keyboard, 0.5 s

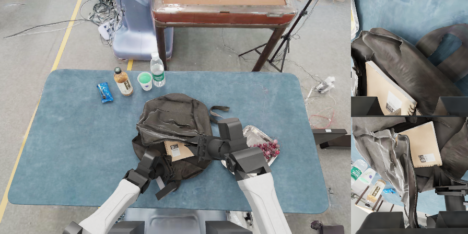R 35 629 171, -49 80 35, -15 32 -94, 10. L -44 849 160, 58 77 25, -65 63 -43, 24. Camera 885, -1 92 39, 100 1 0

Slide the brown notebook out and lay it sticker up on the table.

R> d1 w1 x10 L> d20 f1 w4
